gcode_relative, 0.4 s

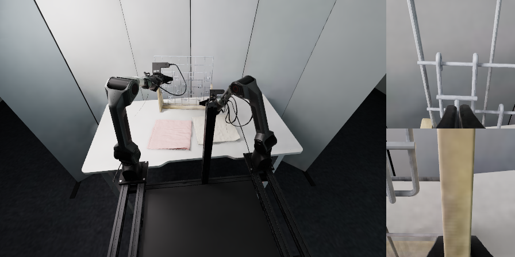R 475 -148 88, 91 -11 -41, -12 -99 1, 11. L 512 172 259, 93 -6 -35, -6 -100 0, 2. Camera -487 81 780, 71 -8 -70, -11 -99 0

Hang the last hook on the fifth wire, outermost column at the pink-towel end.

T1 G91 G1 X0.0 Y0.0 Z0.0 A0.0 B0.0 C0.0 S0.0
T2 G91 G1 X-0.5 Y0.6 Z-1.0 A0.6 B0.2 C-0.1 S30.4
